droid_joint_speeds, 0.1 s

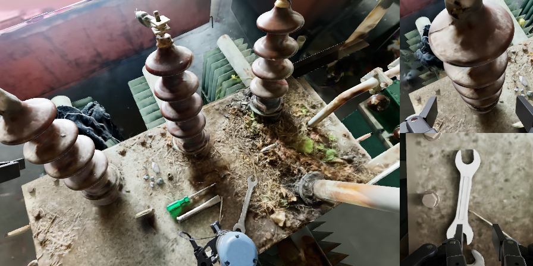R joints 93 -123 155 -122 -90 -118, 192 -134 51, 0 -1 -100, 86 51 0, 35. L joints 73 -126 111 -102 -80 -16, 374 345 433, 49 2 -87, 1 -100 -2, 87. Camera 250 -44 857, 39 -3 -92, -4 -100 2

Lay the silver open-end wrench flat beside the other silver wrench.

[-0.34, 0.28, -0.12, -0.17, 0.00, -0.95, 0.59, 0.00, 0.00, 0.00, 0.00, 0.00, 0.00, 0.00]
